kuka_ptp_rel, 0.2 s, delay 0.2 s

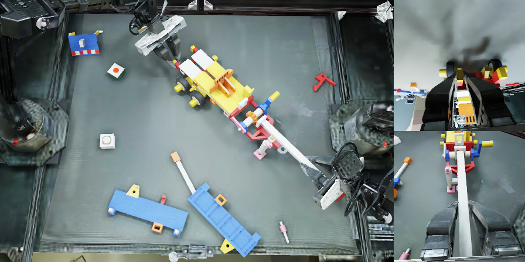R joints 74 1 50 130 -85 -31, -107 -269 107, 64 61 -47, 69 -73 -1, 15. L joints 43 24 6 145 -65 106, 202 71 62, -38 -35 -86, 68 -73 0, 10. Camera -362 5 993, 35 0 -93, 1 -100 0

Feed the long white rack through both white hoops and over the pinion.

R: PTP_REL {A1 -0.51, A2 -0.24, A3 0.09, A4 -0.35, A5 0.14, A6 -0.36}
R: GRIP(0.0)
L: GRIP(0.0)
